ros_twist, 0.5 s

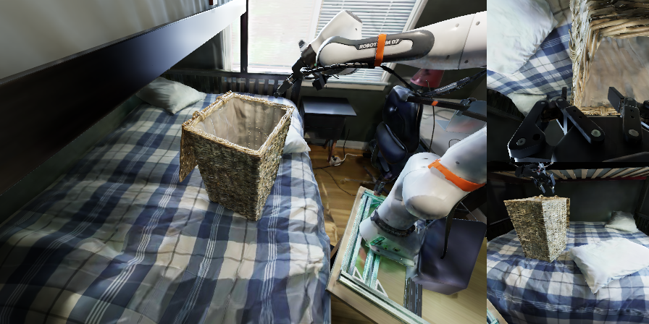R 585 -97 549, 58 7 -81, -12 99 0, 63. Camera 236 659 906, 42 -60 -68, -82 -58 0

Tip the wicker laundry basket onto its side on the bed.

twist: {linear: {x: 0.034, y: 0.005, z: -0.061}, angular: {x: 0.00, y: 0.01, z: 0.01}}
gripper: {position: 0.060}
